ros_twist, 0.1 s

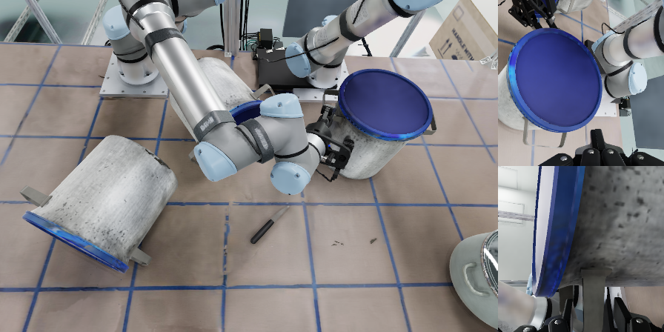R 373 279 209, -79 52 -32, 34 -6 -94, 41. L 443 563 449, -59 -43 -69, -77 4 63, 1. Camera 867 4 795, -49 6 -87, 2 100 6

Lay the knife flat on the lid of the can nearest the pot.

right_twist: {linear: {x: 0.051, y: -0.034, z: 0.027}, angular: {x: 0.04, y: -0.06, z: 0.01}}
right_gripper: {position: 0.040}
left_twist: {linear: {x: 0.000, y: 0.000, z: 0.000}, angular: {x: 0.00, y: 0.00, z: 0.00}}
left_gripper: {position: 0.000}
